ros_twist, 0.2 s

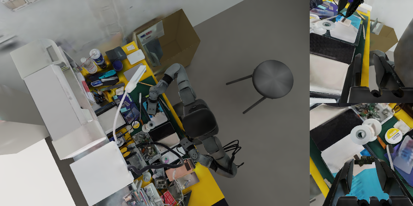R 197 -166 72, 34 53 -77, 83 -55 -1, 38. L 86 21 100, 3 -92 -40, -95 -16 28, 22. Camera 249 -8 1422, -7 -15 -99, -91 42 0

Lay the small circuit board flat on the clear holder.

right_twist: {linear: {x: 0.002, y: 0.000, z: -0.014}, angular: {x: 0.00, y: 0.00, z: 0.00}}
right_gripper: {position: 0.031}
left_twist: {linear: {x: 0.007, y: -0.019, z: -0.002}, angular: {x: 0.02, y: 0.03, z: 0.00}}
left_gripper: {position: 0.021}
